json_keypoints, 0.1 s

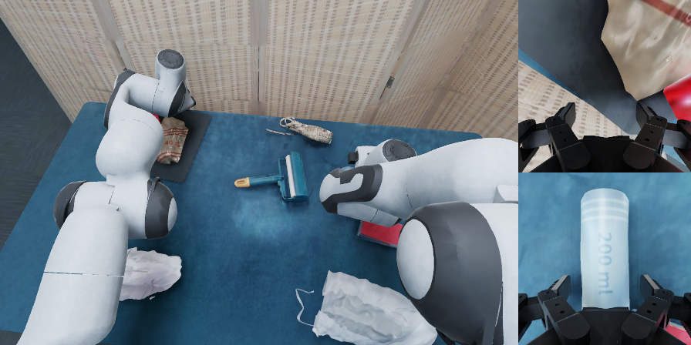R 558 -256 36, 19 2 -98, 9 -100 -1, 80. L 861 396 25, 28 31 -91, -71 70 2, 70. Camera 116 -18 853, 52 6 -85, 11 -99 0
{"right": {"points": [534.9, -258.3, 153.4, 553.7, -205.9, 36.0, 562.6, -305.3, 35.4]}, "left": {"points": [828.2, 359.5, 134.0, 829.4, 428.0, 25.7, 893.4, 364.9, 23.9]}}

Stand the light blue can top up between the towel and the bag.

{"right": {"points": [538.4, -258.2, 147.5, 557.9, -205.9, 30.2, 567.5, -305.0, 29.8]}, "left": {"points": [829.2, 362.6, 132.0, 830.7, 430.2, 23.1, 895.9, 368.1, 22.7]}}
